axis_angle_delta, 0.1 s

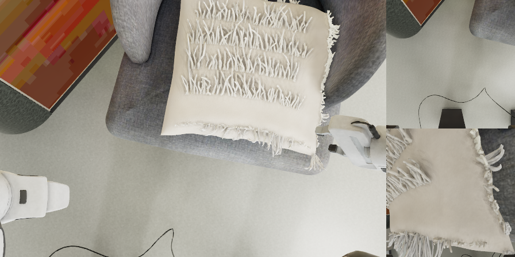R 464 -387 133, 20 75 -63, -34 -55 -76, 78. L 337 251 313, 2 1 -100, 1 -100 -1, 78. Camera 324 -68 1083, 18 0 -98, -1 -100 0

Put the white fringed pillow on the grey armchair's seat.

right position: 0.1 0.0 -0.2; rotation: 0.31 0.36 0.88 0.1; gripper: 7.8
